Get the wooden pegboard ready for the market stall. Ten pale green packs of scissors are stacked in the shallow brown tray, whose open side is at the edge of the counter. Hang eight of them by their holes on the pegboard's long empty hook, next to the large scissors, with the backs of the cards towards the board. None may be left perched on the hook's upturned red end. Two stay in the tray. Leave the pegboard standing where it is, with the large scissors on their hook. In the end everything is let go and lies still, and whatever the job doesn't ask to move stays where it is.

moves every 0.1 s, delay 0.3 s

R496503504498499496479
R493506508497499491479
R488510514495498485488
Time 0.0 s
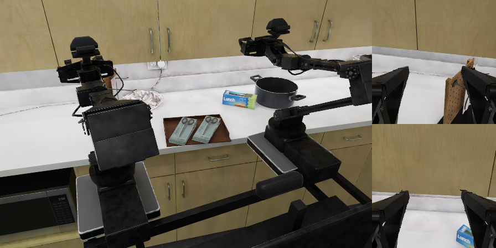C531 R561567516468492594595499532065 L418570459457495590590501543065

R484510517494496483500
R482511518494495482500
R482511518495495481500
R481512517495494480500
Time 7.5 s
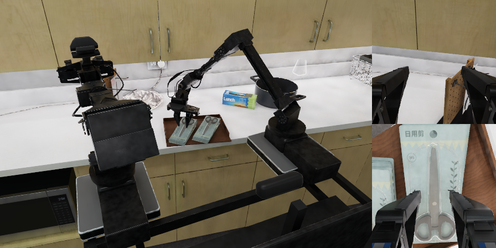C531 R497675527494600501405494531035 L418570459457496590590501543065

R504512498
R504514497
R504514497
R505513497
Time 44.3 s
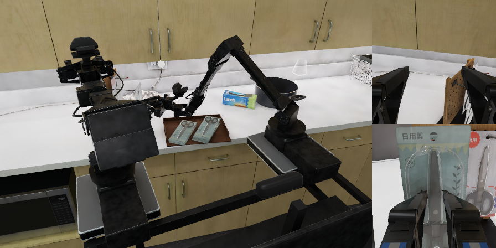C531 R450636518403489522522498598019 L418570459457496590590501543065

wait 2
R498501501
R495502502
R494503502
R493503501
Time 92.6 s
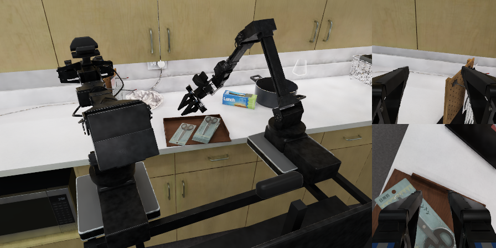C531 R495653523423562484456466583031 L418570459457496590590501543065

R537515506510490482500
R536515507510490482500
R533514508510490483500
R531515507510490483500
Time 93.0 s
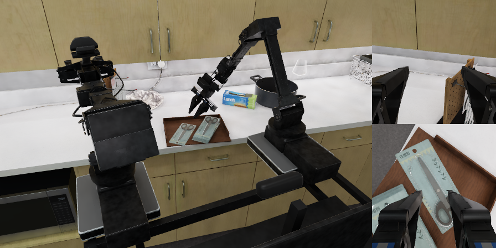C531 R508658525440578483439469573031 L418570459457496590590501543065

R527514508510490483500
R523514507510490483500
R514510504507493489500
R510511502506493490500
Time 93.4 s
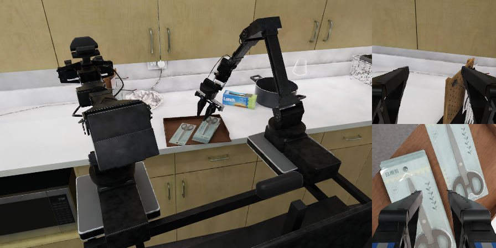C531 R519664527460591486424476561031 L418570459457496590590501543065

R510512502506493489500
R510513501506493489500
R507511498503495493500
R506511498502496493500
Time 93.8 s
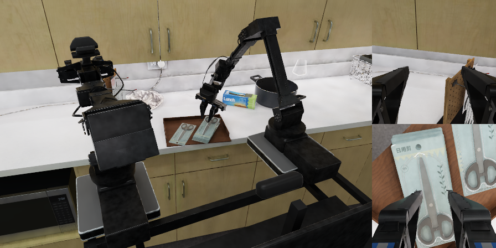C531 R524667529475596492416482551031 L418570459457496590590501543065

R507513498502496492500
R506514498503495492500
R504511499502496494500
R504511498502497495500
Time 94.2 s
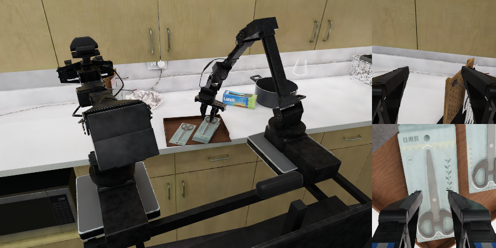C531 R526669530484599496412488546031 L418570459457496590590501543065

R504512499502497495500
R503511498501497496500
R502508498500498497500
R503506497
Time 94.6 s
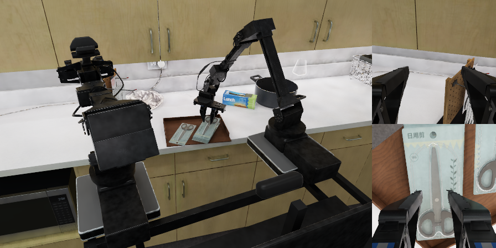C531 R527671530491600499409492541031 L418570459457496590590501543065

R503505497
R503505497
R503505497
R503504497
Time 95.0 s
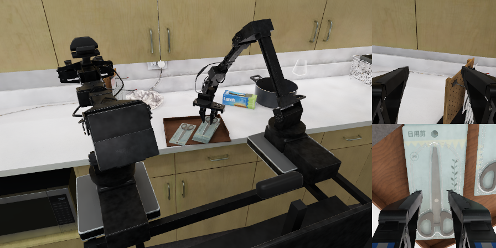C531 R527672530493600500408494539031 L418570459457496590590501543065

R502503498
R502502498
R502502498
R501502499
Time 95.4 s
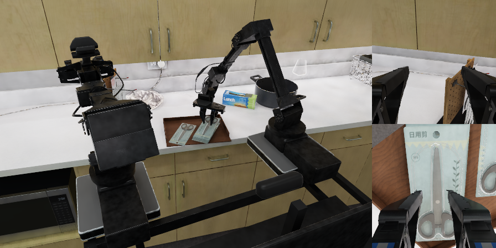C531 R527673530494600500408494539031 L418570459457496590590501543065

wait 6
R499506501
R497509502
R495510504
R493508506
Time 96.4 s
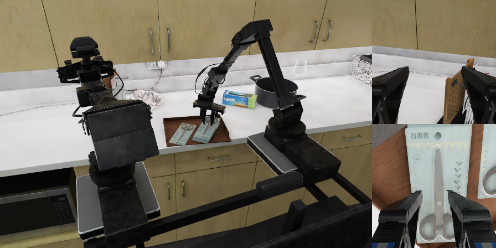C531 R527673529494600499408495539031 L418570459457496590590501543065

R493506507
R494504506
R494503505
R495502505
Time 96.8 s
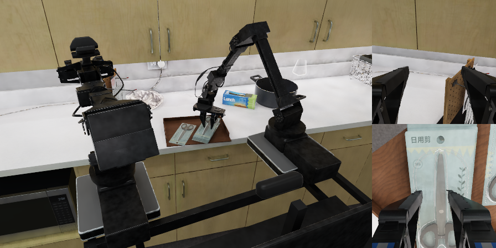C531 R528678529495600498408496539031 L418570459457496590590501543065

R495503504
R497504503
R496502503
R497502503
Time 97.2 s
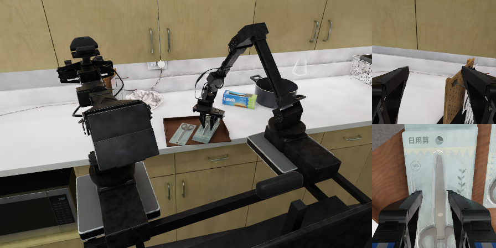C531 R527680529495600498408496540031 L418570459457496590590501543065

R497502503
R497502503
R497502503
R497502503
R497502503
R497502503
R497502503
R497502503
R497502502
R497502503
R497502503
R497502503501500501494
R497502503501500501494
R497502502501499501488
R499502502500499500488
